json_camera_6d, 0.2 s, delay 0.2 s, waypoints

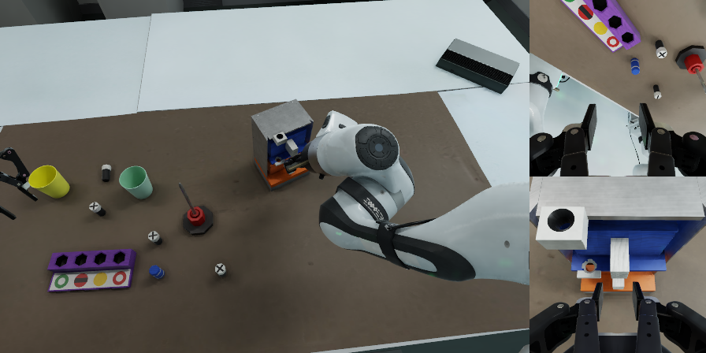R 89 -47 782, -25 -2 97, 89 -40 22, 35. L -473 56 571, 42 69 59, 57 -71 42, 44. Camera 810, 0 -51 -86
{"right": {"position": [0.089, -0.047, 0.782], "rotation": [-0.380, -0.918, -0.112, 0.891, -0.396, 0.222], "gripper": 0.035}, "left": {"position": [-0.473, 0.056, 0.571], "rotation": [-0.706, -0.162, 0.689, 0.569, -0.709, 0.416], "gripper": 0.044}}

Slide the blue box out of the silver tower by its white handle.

{"right": {"position": [0.091, -0.048, 0.781], "rotation": [-0.369, -0.921, -0.121, 0.892, -0.388, 0.233], "gripper": 0.034}, "left": {"position": [-0.473, 0.055, 0.571], "rotation": [-0.708, -0.162, 0.687, 0.568, -0.709, 0.418], "gripper": 0.043}}
